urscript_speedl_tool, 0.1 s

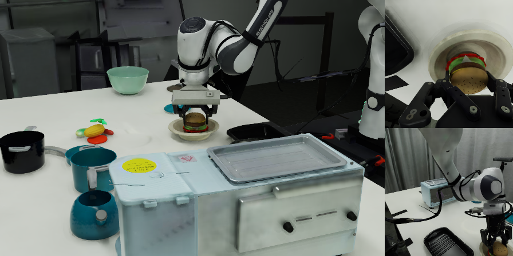R 11 527 1421, 3 93 37, -100 2 4, 66. Camera 578, 0 36 93, 100 0 0

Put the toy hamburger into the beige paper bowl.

speedl(in_tool([-0.001, 0.006, -0.004, 0.00, 0.00, 0.00]), a=5)
rq_move(181)
